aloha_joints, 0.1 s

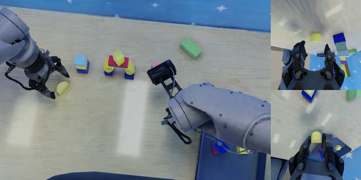R joints -1 -59 -24 -99 -4 37 52, 400 -106 72, 23 3 -97, 59 -80 11, 36. L joints -3 -55 43 -62 -97 45 -37, 412 249 53, -21 -36 -91, 87 -50 0, 60. Camera 197 -4 1020, 23 3 -97, 14 -99 0
[-0.060, -0.953, 0.756, -1.089, -1.688, 0.779, -0.646, 0.50, -0.016, -1.023, -0.415, -1.727, -0.064, 0.642, 0.907, 0.30]

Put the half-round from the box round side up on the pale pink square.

[-0.076, -0.967, 0.793, -1.087, -1.720, 0.759, -0.651, 0.50, -0.110, -0.956, -0.346, -1.876, -0.172, 0.892, 0.712, 0.16]
